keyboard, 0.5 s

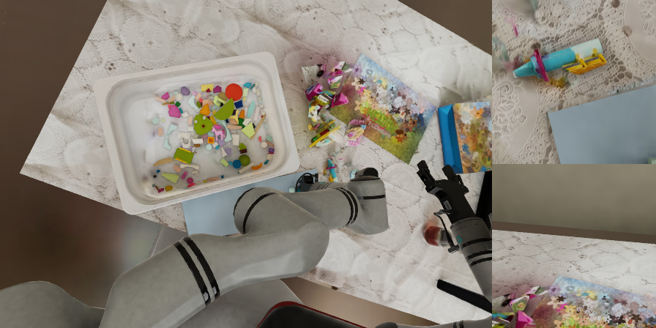R 554 543 16, 11 58 80, 99 1 -14, 64. L 306 737 -39, 5 100 0, -3 0 -100, 14. Camera 760, 20 98 4, 98 -20 0

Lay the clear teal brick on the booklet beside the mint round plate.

L> a1 r1 l1 z15
